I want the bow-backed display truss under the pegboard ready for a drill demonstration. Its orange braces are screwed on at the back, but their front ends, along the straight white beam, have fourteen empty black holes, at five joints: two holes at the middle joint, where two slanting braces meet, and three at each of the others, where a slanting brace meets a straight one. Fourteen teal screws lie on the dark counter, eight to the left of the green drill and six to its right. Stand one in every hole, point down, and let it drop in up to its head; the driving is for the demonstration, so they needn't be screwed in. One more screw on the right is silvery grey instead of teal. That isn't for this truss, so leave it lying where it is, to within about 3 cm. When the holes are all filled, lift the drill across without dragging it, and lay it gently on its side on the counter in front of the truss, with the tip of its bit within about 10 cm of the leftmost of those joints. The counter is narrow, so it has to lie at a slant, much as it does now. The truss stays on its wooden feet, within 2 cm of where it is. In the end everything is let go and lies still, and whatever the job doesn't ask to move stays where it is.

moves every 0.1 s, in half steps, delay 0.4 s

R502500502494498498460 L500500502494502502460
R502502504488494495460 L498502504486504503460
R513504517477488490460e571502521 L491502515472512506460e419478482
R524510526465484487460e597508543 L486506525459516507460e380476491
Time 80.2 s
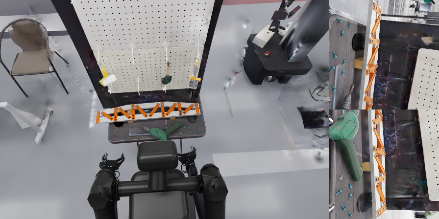C561 R527832367476526593597511522107e556777242 L414835358505515599599485498107e433780237

R532504550463480481460 L483504541455524513460
R543506565463480479465 L478508551455524515465
R556508580463480479481e568532637 L463506568457522517481
R562514589464480477492e565522661 L458508579457522517493
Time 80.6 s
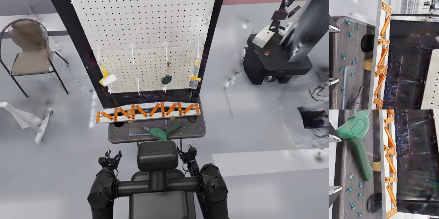C561 R529836368471545584596511527055e564778248 L411838361509536593599486495056e423779238

R568520593466478473500 L458510587457524519500
R566524593466478475500 L457512591456524521500
R564528589464478473500 L458514589458524521500
R562532585464478471500 L457514591460524523500
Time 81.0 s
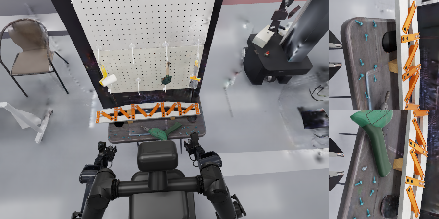C561 R540842380469573561592507539021e578782271 L406844370518569570598491484022e402778254

R553532574466478470500 L460520579458524525500
R548532564466478468500 L467518574458524525500
R533526546470480470500 L474512558464522524500
R526518536474482472500 L485506545468520522500
